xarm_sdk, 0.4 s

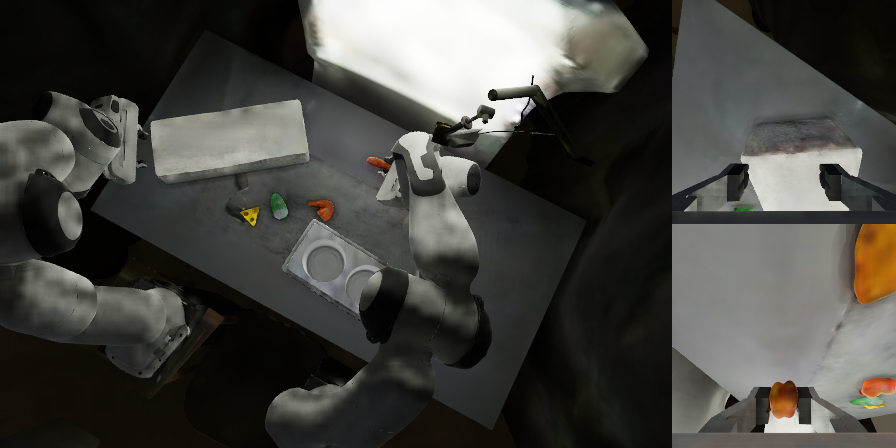R 617 -82 55, -1 69 -72, -100 -4 -2, 21. L 346 469 119, 18 -32 -93, 86 51 -1, 60. Camera 212 -154 1340, 16 9 -98, 48 -88 0
right.set_servo_cartesian([617.5, -82.1, 55.0, -178.2, 43.9, -86.7])
right.set_gripper_position(225)
left.set_servo_cartesian([345.6, 469.5, 118.7, -179.2, 21.7, 120.7])
left.set_gripper_position(656)

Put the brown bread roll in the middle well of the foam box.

right.set_servo_cartesian([559.2, -102.3, 101.5, -180.4, 35.8, -77.3])
right.set_gripper_position(182)
left.set_servo_cartesian([351.7, 407.4, 149.7, -180.0, 15.8, 107.9])
left.set_gripper_position(672)
